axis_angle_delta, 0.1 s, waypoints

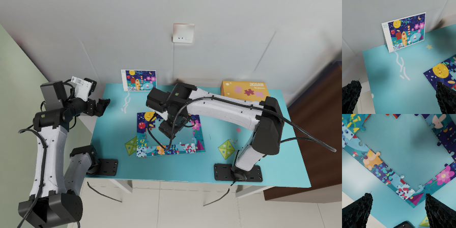R 130 -30 140, 9 4 -100, 79 -61 4, 67. L 231 282 197, 75 -33 -57, -39 -92 1, 94. Camera -195 -25 826, 50 1 -87, 4 -100 1

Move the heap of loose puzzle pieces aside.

right position: -1.0 0.0 -2.0; rotation: -0.02 0.08 1.00 25.9; gripper: 6.0
left position: 0.0 0.0 0.0; rotation: 0.25 -0.95 0.20 0.5
